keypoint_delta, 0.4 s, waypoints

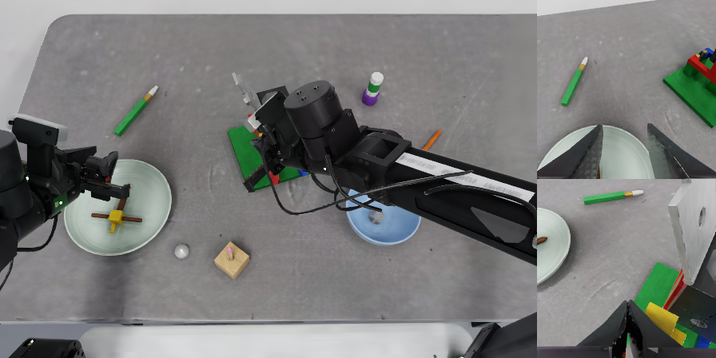R -16 546 348, -58 65 49, 65 1 76, 0. L -239 493 295, 23 56 80, 96 -2 -27, 31. Camera 713, 0 89 46, 100 0 0

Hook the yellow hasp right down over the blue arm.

R547498519504498507504498506 L499501499491502503499501500
